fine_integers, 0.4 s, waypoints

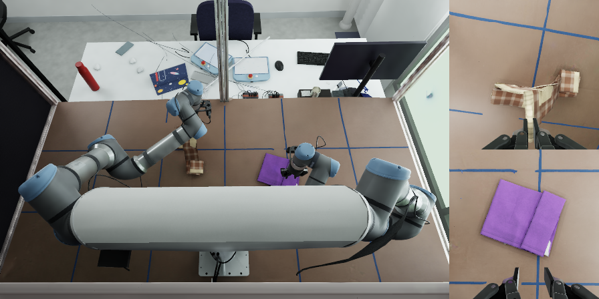R 336 -362 186, 0 0 -100, -1 -100 0, 44. L 637 188 261, -4 22 -97, -99 -14 1, 11. Camera -163 -26 1544, 44 1 -90, -1 -100 -2
33631,-36167,18643,-31406,211,32,4417,63701,18832,26124,-22528,19592,2626,1132

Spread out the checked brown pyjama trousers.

33630,-36168,18644,-31390,211,14,4466,63643,27631,39208,-24222,16866,4007,4
